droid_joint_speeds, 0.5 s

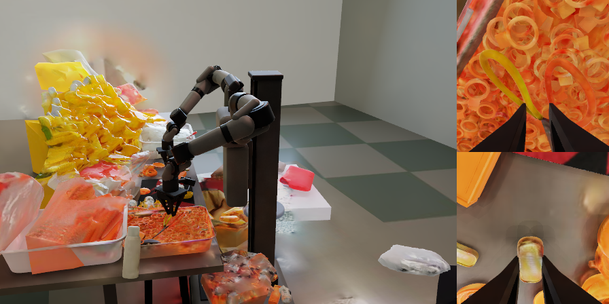R joints -93 75 -109 -125 4 24 -51, 323 -231 33, 1 1 -100, 97 22 1, 19. L joints -89 95 -95 -108 -20 -37 -58, 308 364 92, 1 1 -100, -71 71 0, 20. Torso joints 443. Base. Camera 280 1784 833, -12 -93 -34, -99 12 0

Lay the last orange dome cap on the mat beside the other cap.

[0.07, -0.02, -0.01, 0.04, -0.01, -0.01, 0.07, 0.62, 0.00, -0.06, 0.12, 0.17, 0.04, -0.24, -0.04, 0.67, 0.000, 0.000, 0.000, 0.000]
